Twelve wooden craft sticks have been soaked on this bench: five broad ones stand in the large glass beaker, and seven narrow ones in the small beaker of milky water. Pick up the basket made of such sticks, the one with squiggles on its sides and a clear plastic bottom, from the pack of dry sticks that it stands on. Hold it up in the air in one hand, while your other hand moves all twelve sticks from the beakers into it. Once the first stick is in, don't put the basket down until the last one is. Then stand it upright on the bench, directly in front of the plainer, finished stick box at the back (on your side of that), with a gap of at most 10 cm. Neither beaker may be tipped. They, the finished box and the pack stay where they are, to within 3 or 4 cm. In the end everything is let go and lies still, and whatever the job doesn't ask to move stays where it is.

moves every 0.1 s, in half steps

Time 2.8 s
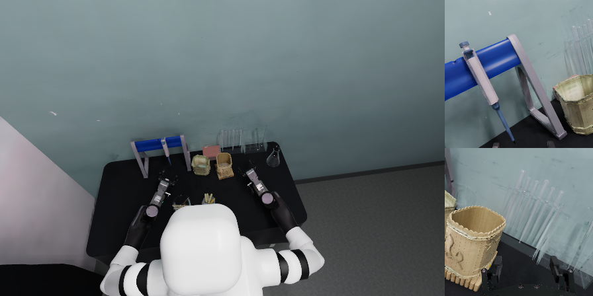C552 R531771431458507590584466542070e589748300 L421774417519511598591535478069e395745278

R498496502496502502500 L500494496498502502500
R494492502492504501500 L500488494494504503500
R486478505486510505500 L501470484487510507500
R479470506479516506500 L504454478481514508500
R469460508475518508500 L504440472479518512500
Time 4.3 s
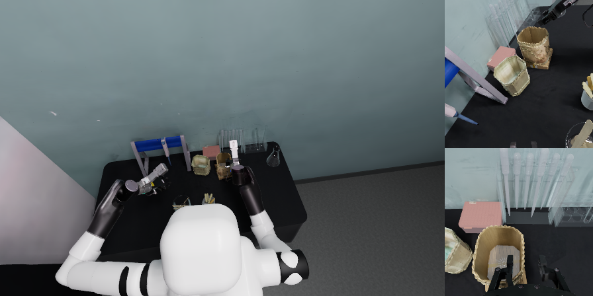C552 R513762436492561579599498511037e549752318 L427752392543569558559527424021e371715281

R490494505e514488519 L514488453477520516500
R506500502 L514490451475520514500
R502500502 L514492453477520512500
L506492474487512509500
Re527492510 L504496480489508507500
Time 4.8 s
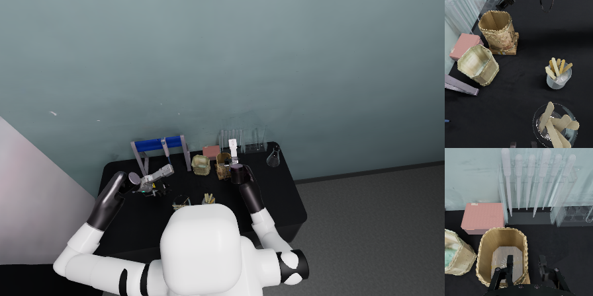C552 R511762436492562578599501510037e551750321 L430751380542584534542515411021e370708288

Re533490513 L506498474485510507500
R508500503 L510498477487510507500
L507496483492508505500e495470516
R498502498 L505498490496504504500e493468507
R500502498e529490510 L497496494498504506500
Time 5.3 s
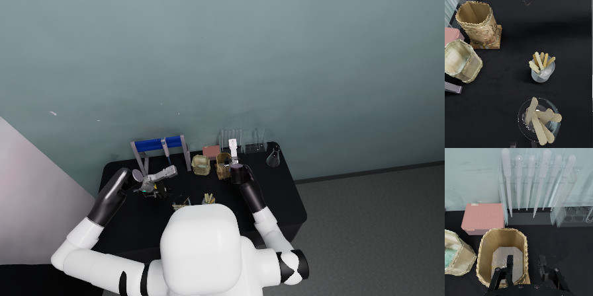C552 R511762436492562578599500510037e555749322 L432751375540589523535508407021e370703291

R500502498e533488513 L501498488494506503500
R506498502 L503498486494506503500
L505498488494504503500
L505498488494504503500e497470512
L504500494496504502500e495468508
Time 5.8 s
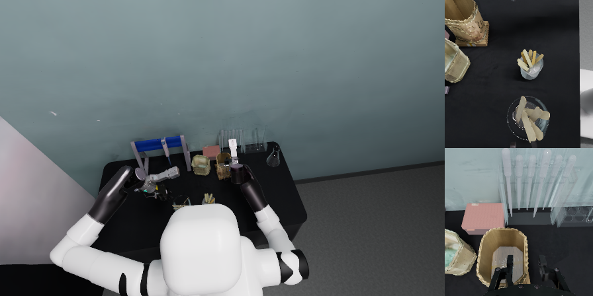C552 R511762436492562578599500511037e558748324 L434752371538591515531503405021e370700293

Re521492508 L494498502
Re519492508 L496498502
R504500500
hold
hold
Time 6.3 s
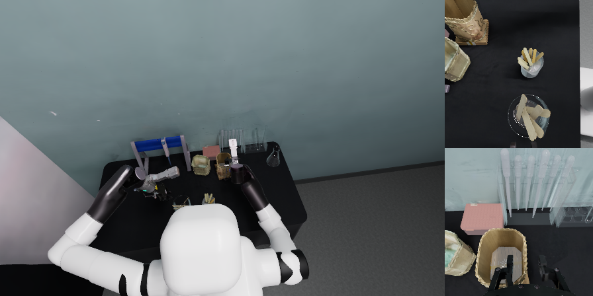C552 R511761436492561579599499510037e560747325 L433751371538591515531503405021e369698293

hold
hold
hold
hold
hold
R500512504
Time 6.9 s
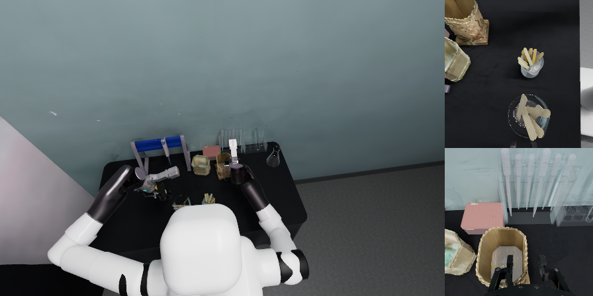C552 R511762436492561578599500510037e561747325 L433751371538591515531503405021e369698293

R500526506500498500500
R501548512
R503560518500498498500
R503554518 Le498478502
R505538516 Le496476502
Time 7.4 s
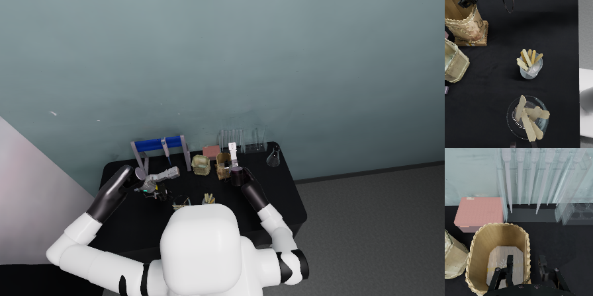C552 R511773440491561579599500512037e562747325 L433751371538591515531503405021e369697293

R501516510498500500464 L496498504
R502506504498500500464 L500498502
R500500502500500500476
R500502500500500500495
hold
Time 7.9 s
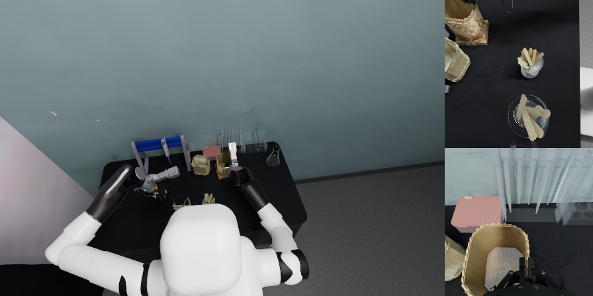C552 R511774441491561578599500512003e562746326 L433751371538591515531503405021e369696293

hold
hold
R500488500
R500474500
R499452492500488498498
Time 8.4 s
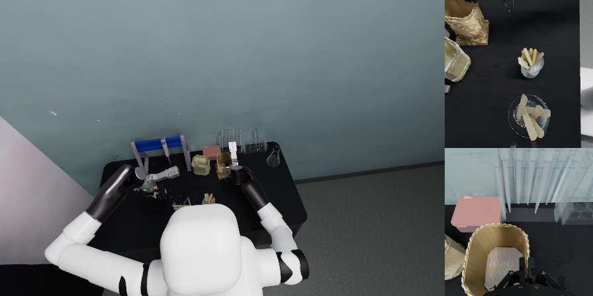C552 R511772440490563577599499514003e564745326 L433751371538591515531503405021e369695293

R497436484500478498498
R508450479502470496498 Le498484500
R508470475502464494498e590462507 Le498482500
R515490469499462492498e596450506
R515490469501464490498
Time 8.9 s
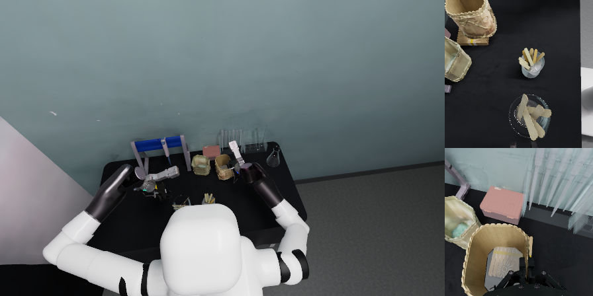C552 R511764433469564570590497543003e580738327 L433751371538591516531504405021e369693294

R515492469501464490498
R511494469501462492498
R514492471501462492498 L508504503498498500500
R512494471501464492498 L513506507494496498500
R512494471501464492498 L531514513487494493500e513492537
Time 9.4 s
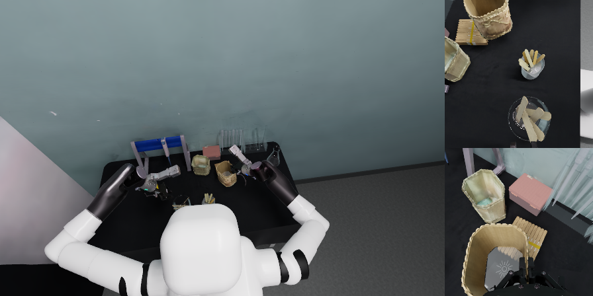C552 R512764424450567556570493571003e595725327 L435752372539591513533499406021e370694296

R511494469501462492498e538442505 L543520518483490491500e520494550
R514494473501464492498e530446506 L550526526479488492500
R514494475501466492498 L558528527477486490500
R511496487500480494498 L543522518483492493500
R509496487500480494498 L543524518485492493500
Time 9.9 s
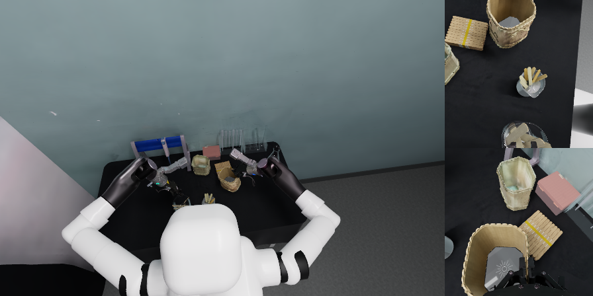C552 R513764416440570539546490588003e601715328 L446758378546589502541481411021e377696309

R506496476498472494498 L552528522479488488500
R507496485498478496498 L547526518483490491500e531502543
R507496489500480496498 L543524518485490493500e531498541
R505498484500478496498 L540522521484492495500
R507496487500482496498 L543522518484492495500
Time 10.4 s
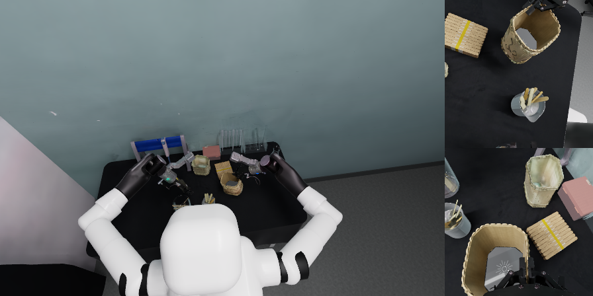C552 R514764411436573525526490596003e601711330 L458763383553585493547464419021e385698319

R507496491500488498498 L531520511488494495500
R505496492500490498498 L525516510492496495500
R502498494500490498498 L521512510492496497500
R502496496500492498498 L520510506494496498500e517490517
R500496496500494500498 L516508505494496498500e513486515
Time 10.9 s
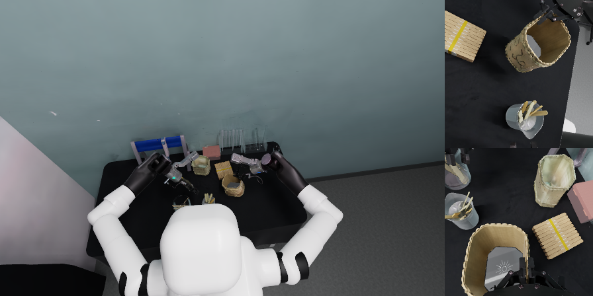C552 R515764409435574519517490598003e601710330 L464767385557582490549457424021e390700324

R500496498500494500498 L507508507
R500498498 L511506507496498500500
R500498498500496498498 L514508505
R498498496500494500498 L514510503494498498500
R498496498 L508506501
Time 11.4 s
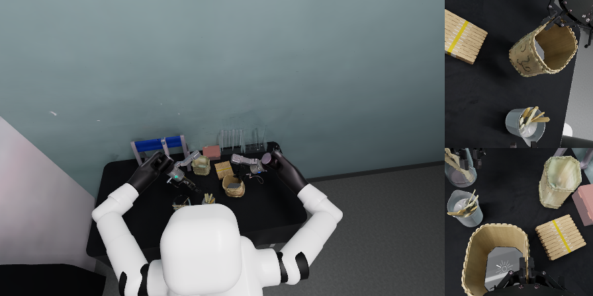C552 R515764408435574516513490599003e601709331 L467768386558581488550454426021e393700327

Le502486504
Le500484504
L496500502
hold
hold
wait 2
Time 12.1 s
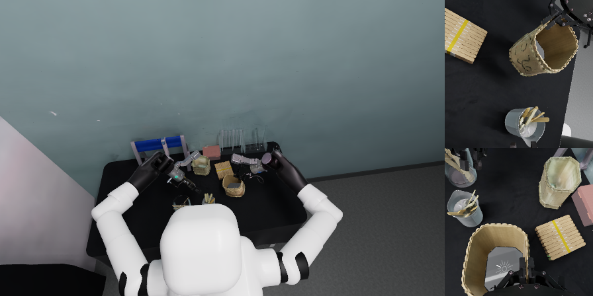C552 R515763408435574516512490599003e601709331 L467768386558581488550453427021e393699327

hold
hold
L510512499
L518522497500498502500
L531540492
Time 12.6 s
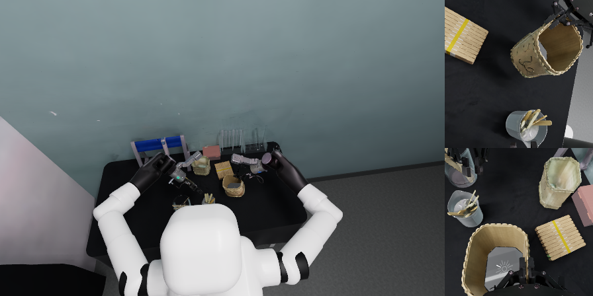C552 R515763408435574516512490599003e601709331 L469771386557581489551454427021e394700328

L541552489
L535548487
L525534490e511508507
L510516497500498500480e506496504
L500508500502500502480
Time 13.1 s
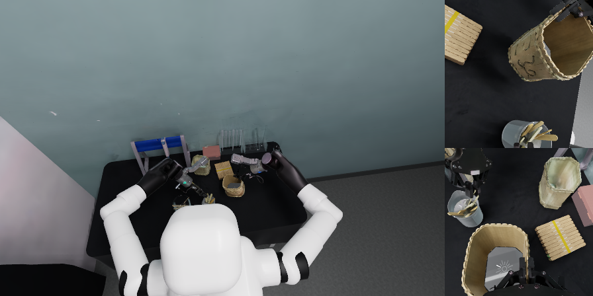C552 R515763408435574516512490599003e601709331 L475780384557581489551454427009e397704329

L498500502500500500489
L498500500500500500494
L498500500500500500494
L498500500500500500494
L498490506
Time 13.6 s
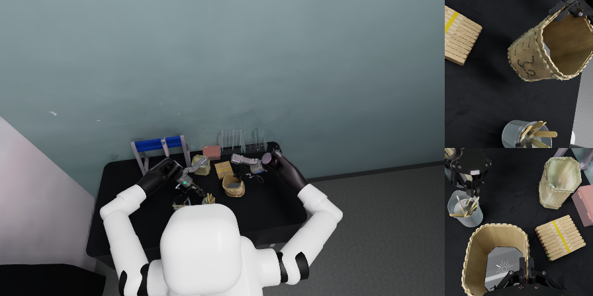C552 R515763408435574516512490599003e601709331 L475779384557581488551454427007e397703329

L497480510
L498460522
L498444530
L497422542
L496410546
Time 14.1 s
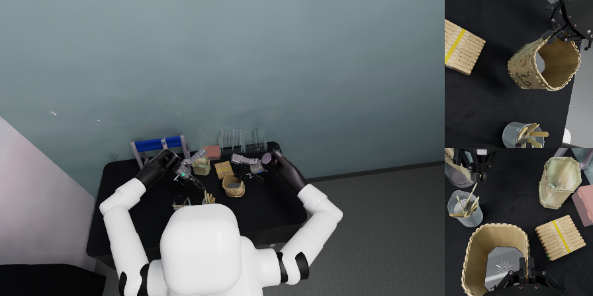C552 R515763408435574516512490599003e601709331 L474769390557581488551453428007e399698332

L497406540e518430520
L498410530e517430513
L495448518
L499482508
hold
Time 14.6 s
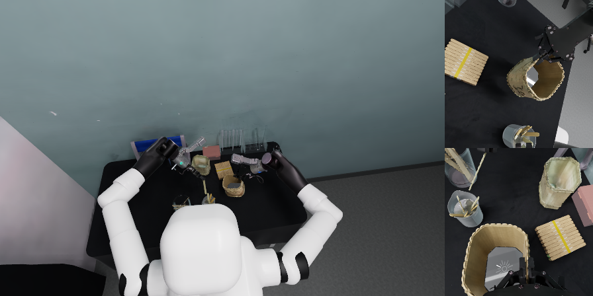C552 R515763408435574516512490599003e601709331 L474753396557581489551454427007e402686335

hold
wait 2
L504494498504502500494
L508490497508502499494
L519476492518506495494
L523466488527510494494
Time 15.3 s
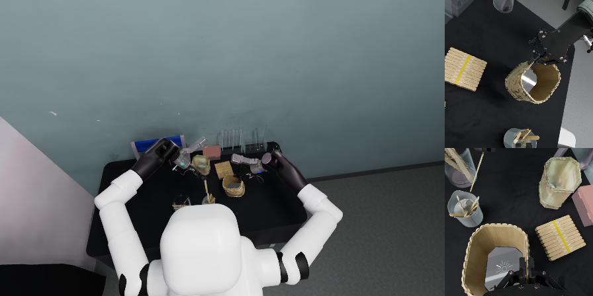C552 R515763408435574516512490599003e601709331 L476751395557582493550459423007e399686333

L530460482533514491494e458486470
L532458481537514491494e458486468
L530462478537514493494
L534462479537514491494
L536468481537514493494
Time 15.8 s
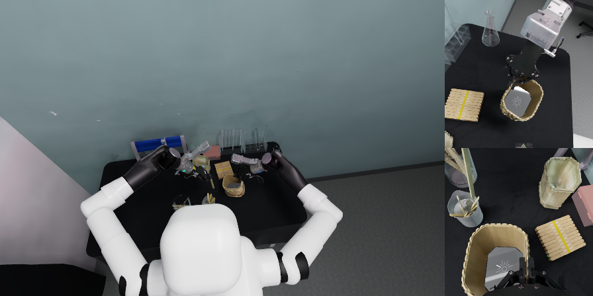C552 R515763408435574516512490599003e601709331 L484741391563576512537483409007e390685326

L538470479537514493494
L546474482537514493494
L549478484535512491494
L561496491533512493494
L566514497531512492494
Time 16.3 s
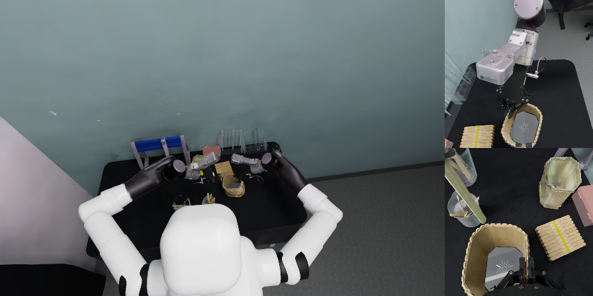C552 R515763408435574516512490599003e601709331 L497735389571564529526515405007e387688324

L554518496520510496494
L534540501508504499494
L523556514
L521574516500502500494
L515552511
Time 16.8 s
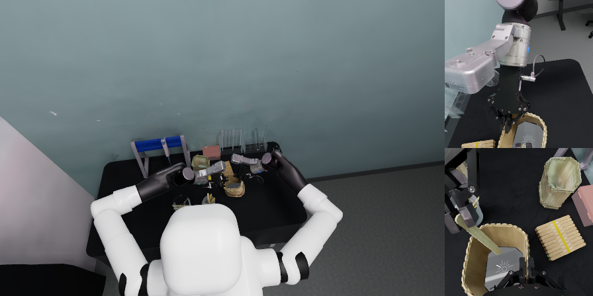C552 R515763408435574516512490599003e601709331 L505747391573561531522522405007e393695328

L513552511e517534507
L514558519e521540510
L511550511
L507536507
L507530507
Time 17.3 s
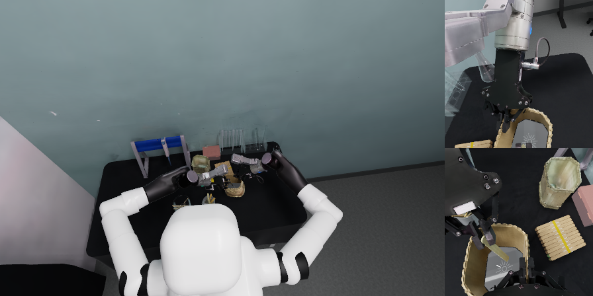C552 R515763408435574516512490599003e601709331 L508758395573561531523522405007e397701329

L506522502
L502508500
L500500502502500500515
L500500502502500500515
L500500502500500498512
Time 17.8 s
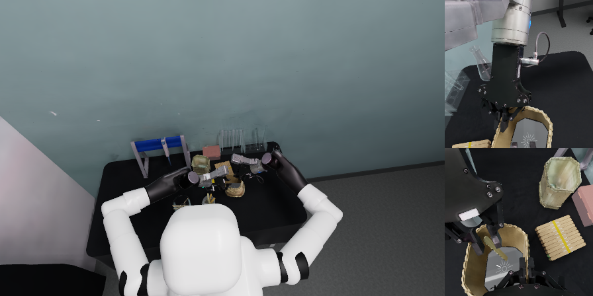C552 R515763408435574516512490599003e601709331 L508759395573561531522522405019e397702330

hold
hold
hold
hold
L494490496
L489482493
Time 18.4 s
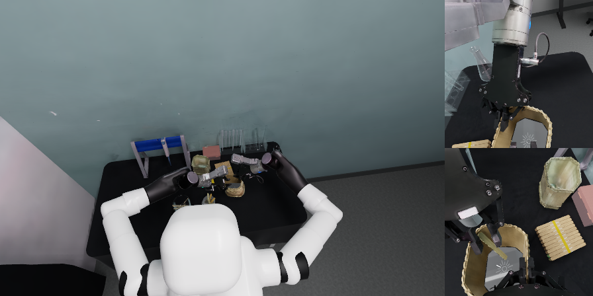C552 R515763408435574516512490599003e601709331 L508759394573561531522521405020e396701329

L471472484494494503500
L456468474489488507500
L452478474485482509500
L454494474479478510500
L456506474477478512500
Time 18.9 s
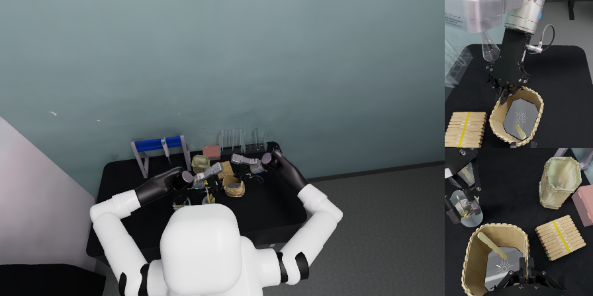C552 R515763408435574516512490599003e601709331 L497756388563571531535509407020e390698325

L458508476477478510500
L458512476477478510500
L456516476477478512500
L456518474477478512500
L458518474479480510500
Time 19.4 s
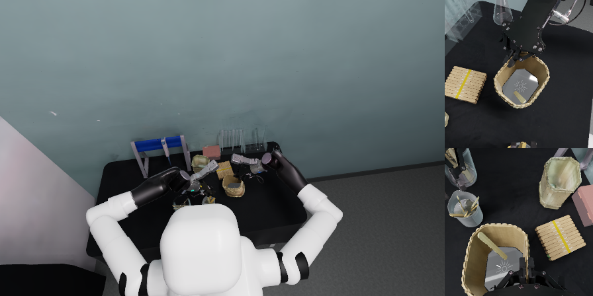C552 R515763408435574516512490599003e601709331 L485760381549583526553494416020e387698322

L473512484488488505500
L477510486490490505500
L475512484487488507500e496476502
L475512486487488507500e496468504
L476508494493490507500
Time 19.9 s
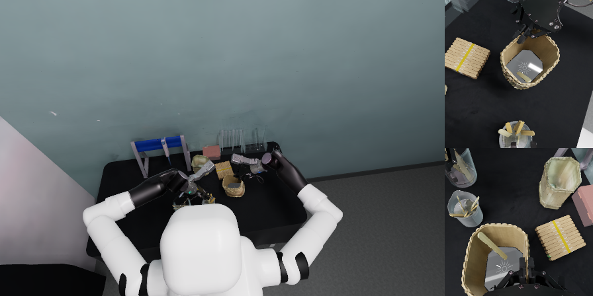C552 R515763408435574516512490599003e601709331 L480763377543588521562488422020e386696322

L482506495494492505500
L487506491494494503500
L486506495494496503500e498468502
L484506495494496503500e500462504
L484504499496494504500
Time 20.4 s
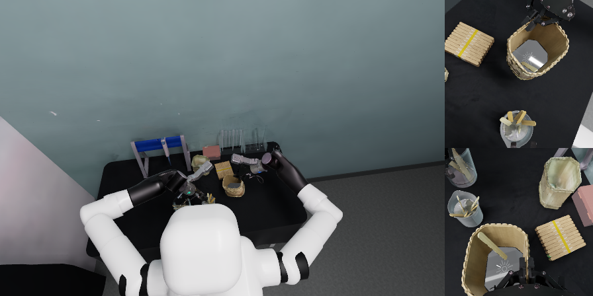C552 R515763408435574516512490599003e601709331 L476765375539590517567485427020e386692322

L486504497496494504500
L492504497
L496500500e500484502
Le500486502
hold
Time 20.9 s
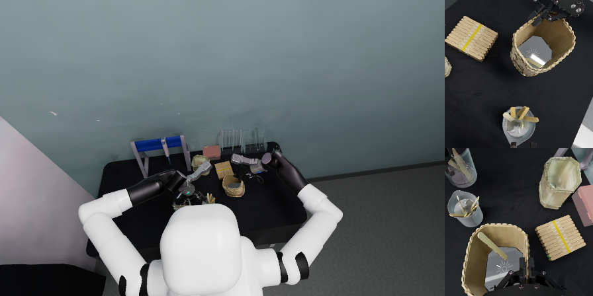C552 R515763408435574516512490599003e601709331 L474765375538591517569485429020e386690322

hold
hold
L504508502
L508516505
L515536507
L519550510e524508522
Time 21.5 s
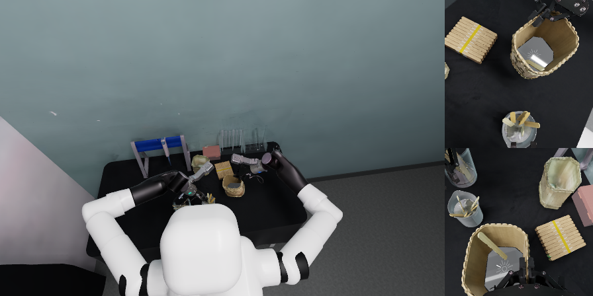C552 R515763408435574516512490599003e601709331 L477769376538591517568485428020e388691324

L520554506e524506522
L515546507
L511534507
L510528503
L504516502500500500480
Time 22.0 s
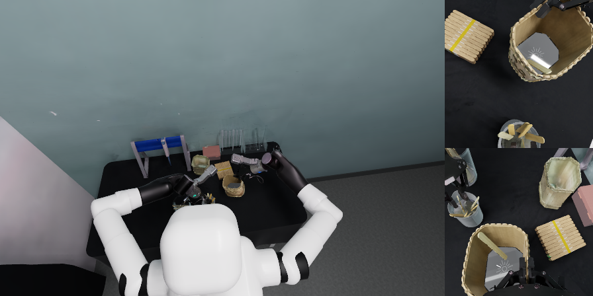C552 R515763408435574516512490599003e601709331 L480778378538591517568485428015e392693327

L500506500500500500480
L498502502500500500490
hold
hold
hold
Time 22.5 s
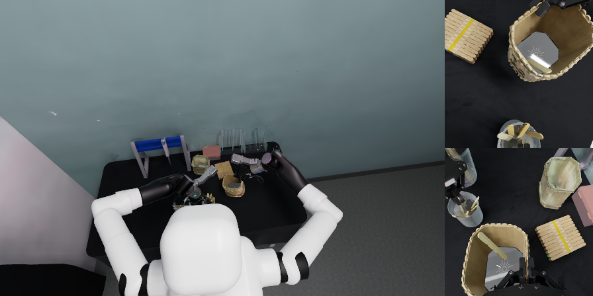C552 R515763408435574516512490599003e601709331 L480779378538591517568485428001e392694328

L498490502
L498480504
L495456510
L493438513
L493416517
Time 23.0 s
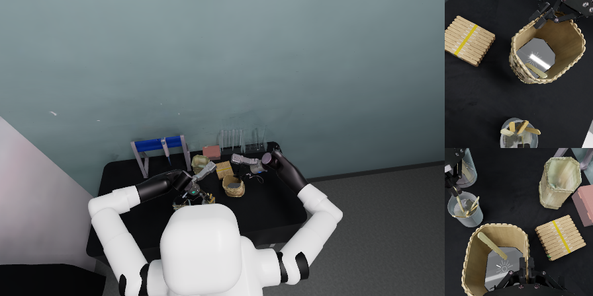C552 R515763408435574516512490599003e601709331 L479770379538591516568484428001e391689327

L490402519
L492400519e497432494
L493404515e499428492
L493444509
L498480504
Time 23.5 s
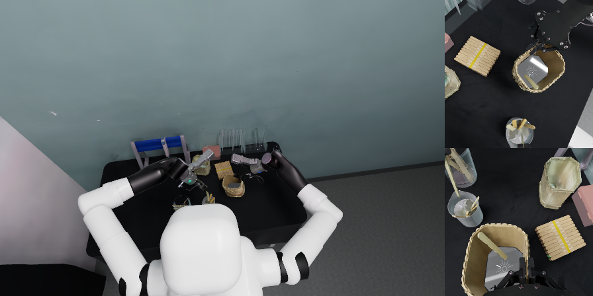C552 R515763408435574516512490599003e601709331 L478751382538591517568485428001e391677326

hold
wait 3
L504494500502502500500
L506492500506506498500
L516482501512518497500
L522476502517524493500e497478494
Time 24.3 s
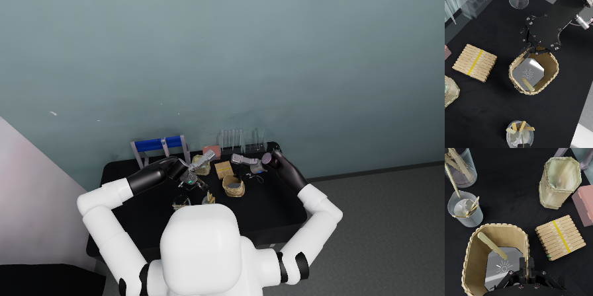C552 R515763408435574516512490599003e601709331 L479749382539590519563488424001e390677325

L526472500519528492500e497472492
L522470502523532494500
L526470502523532494500
L528472502521532494500
L530472504521532494500
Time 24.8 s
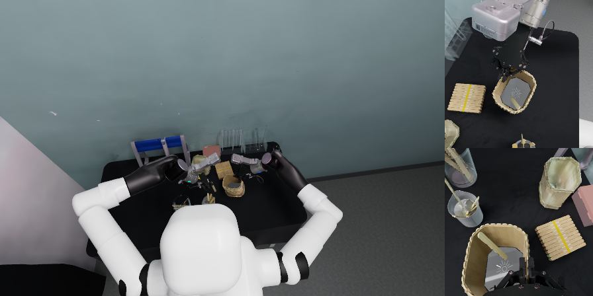C552 R515763408435574516512490599003e601709331 L486742382551583522539501408001e389673324

L530474506521532494500
L535476511523532494500
L541478513523530494500
L555496519519530493500
L562512525519528493500
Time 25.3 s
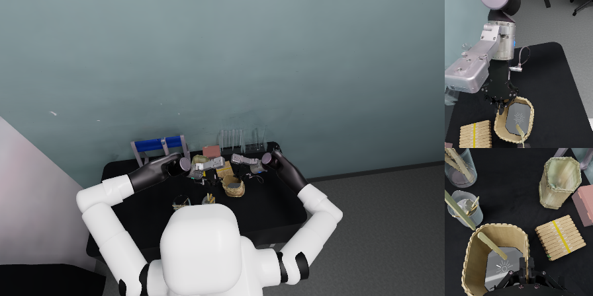C552 R515763408435574516512490599003e601709331 L498737386564574521509520402001e393672327

L547518518512518497500
L531540513504508498500
L527558516
L527574516500504500500
L521550510
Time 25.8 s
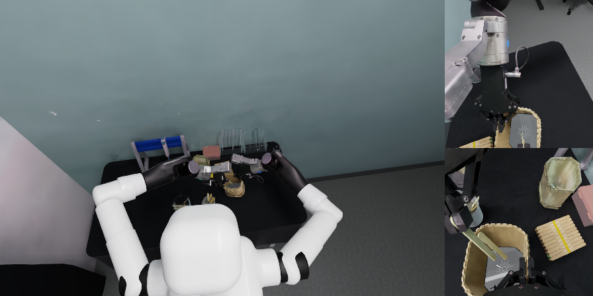C552 R515763408435574516512490599003e601709331 L506748390566572520503524403001e401678333

L517552511e521540516
L519560516e525548518
L517552509
L514536505
L511530509
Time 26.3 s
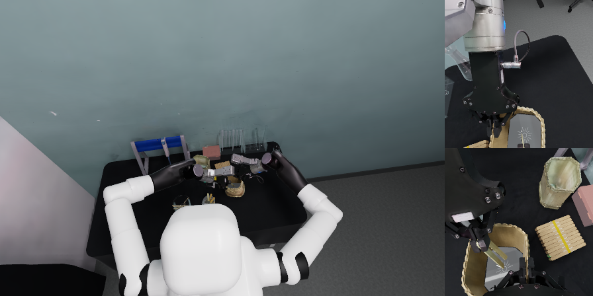C552 R515763408435574516512490599003e601709331 L509759393566572520503524403001e405685336

L508522505
L504508500
L502500500500500500517
L502500500500500500517
L502500500500500500513
